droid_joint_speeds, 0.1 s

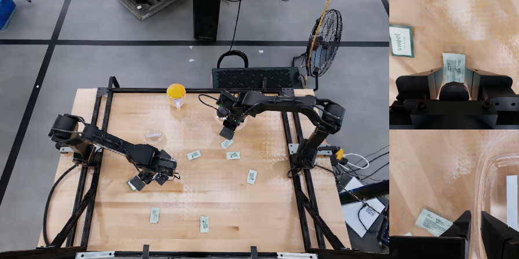R joints -24 99 65 -42 0 -1, 150 -141 76, 11 21 -97, 91 -41 2, 8. L joints -11 102 60 -50 0 29, -63 178 33, 0 2 -100, 75 -66 -1, 31. Camera -302 6 1020, 41 0 -91, 1 -100 0

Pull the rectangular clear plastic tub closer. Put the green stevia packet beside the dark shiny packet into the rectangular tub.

[0.13, 0.70, 0.92, -0.22, -0.08, -0.32, 1.00, 0.00, 0.00, 0.00, 0.00, 0.00, 0.00, 0.66]
